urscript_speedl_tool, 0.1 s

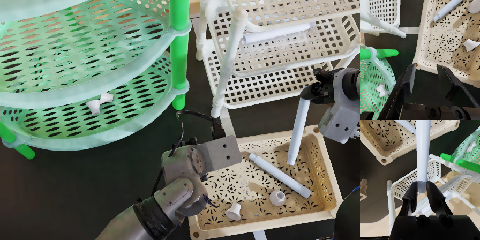R 249 663 326, -40 88 25, -88 -44 14, 16. L 44 736 224, 22 91 35, 29 28 -92, 40. Camera 848, 1 92 39, 100 -1 0

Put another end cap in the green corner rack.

speedl(in_tool([-0.045, 0.005, -0.063, -0.14, -0.15, 0.40]), a=5) # right
rq_move(255) # right
speedl(in_tool([0.104, 0.080, 0.035, -0.24, 0.29, 0.02]), a=5) # left
rq_move(114) # left
